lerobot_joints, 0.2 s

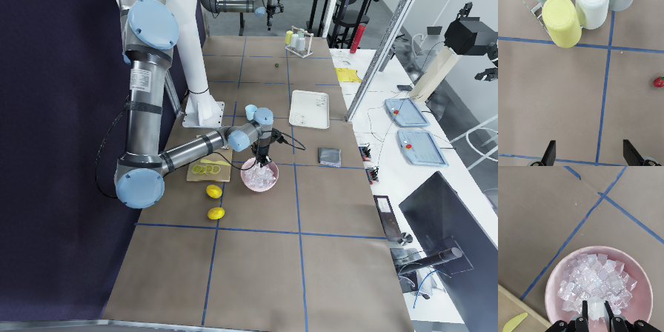R joints 54 -98 118 -80 124 7, 397 -513 155, 0 0 -100, 63 -77 0, 24. L joints -91 -85 -95 -84 -135 0, 429 853 212, -9 1 -100, 9 -100 -2, 88. Camera 382 -1137 1019, -4 57 -82, 100 6 -1
{"right_j1.pos": 53.7, "right_j2.pos": -97.7, "right_j3.pos": 118.2, "right_j4.pos": -80.1, "right_j5.pos": 123.7, "right_j6.pos": 7.1, "right_grip.pos": 28, "left_j1.pos": -90.8, "left_j2.pos": -84.5, "left_j3.pos": -95.1, "left_j4.pos": -84.0, "left_j5.pos": -135.1, "left_j6.pos": 0.2, "left_grip.pos": 100}

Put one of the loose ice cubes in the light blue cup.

{"right_j1.pos": 54.8, "right_j2.pos": -97.5, "right_j3.pos": 119.9, "right_j4.pos": -82.4, "right_j5.pos": 124.3, "right_j6.pos": 5.8, "right_grip.pos": 0, "left_j1.pos": -90.8, "left_j2.pos": -84.5, "left_j3.pos": -95.1, "left_j4.pos": -84.0, "left_j5.pos": -135.1, "left_j6.pos": 0.2, "left_grip.pos": 100}
